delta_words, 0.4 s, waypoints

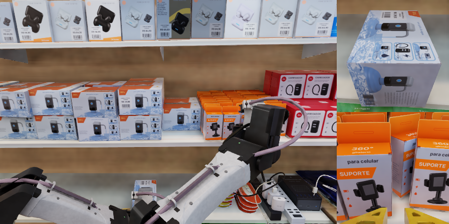R 225 222 605, 9 8 99, 100 -2 -9, 12. L -83 503 596, -6 26 96, 100 1 6, 93. Camera 577, 0 26 96, 100 0 0

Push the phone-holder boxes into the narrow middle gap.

R left 22 down 34 away 17 tipaway 3 cw 3 tipleft 2 close 1 L tipaway 0 open 1
